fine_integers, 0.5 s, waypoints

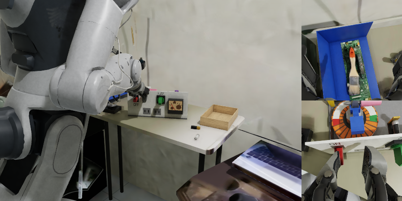R 299 -73 103, 71 32 -62, 41 -91 -1, 37. L 456 237 235, 80 -13 -58, -15 -99 2, 121. Camera -517 -756 445, 75 58 -32, 61 -79 0
29947,-7298,10257,-26148,-5477,-12525,3674,45612,23746,23476,27133,-1893,13955,12060

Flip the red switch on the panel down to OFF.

29965,-7395,9025,-26186,-5468,-12469,3625,45612,23746,23476,27132,-1893,13955,12060
